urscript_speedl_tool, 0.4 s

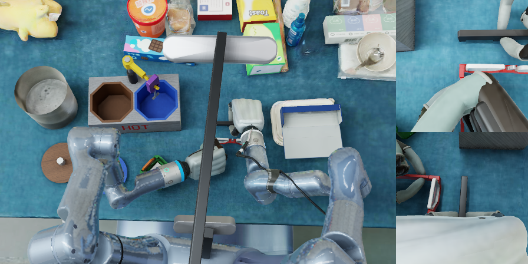R 95 1336 445, -47 88 -2, -6 -1 100, 10, tips -12 105 108, -27 119 132, -31 81 85, -49 78 81, -63 79 64. L 31 1340 371, 2 88 47, 100 -1 -2, 3, tips 12 103 108, 34 113 130, 29 80 71, 47 78 67, 63 84 55. Camera 1356, 0 95 30, 100 0 0

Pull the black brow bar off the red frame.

speedl(in_tool([-0.010, -0.001, 0.021, 0.00, 0.00, 0.00]), a=5) # right
rq_move(255) # right
set_thumb([0.000, 0.000, 0.000]) # right
set_index([0.000, 0.000, 0.000]) # right
set_middle([0.000, 0.000, 0.000]) # right
set_ring([0.000, 0.000, 0.000]) # right
set_little([0.000, 0.000, 0.000]) # right
speedl(in_tool([0.000, 0.000, 0.000, 0.00, 0.00, 0.00]), a=5) # left
rq_move(255) # left
set_thumb([0.000, 0.000, 0.000]) # left
set_index([0.000, 0.000, 0.000]) # left
set_middle([0.000, 0.000, 0.000]) # left
set_ring([0.000, 0.000, 0.000]) # left
set_little([0.000, 0.000, 0.000]) # left
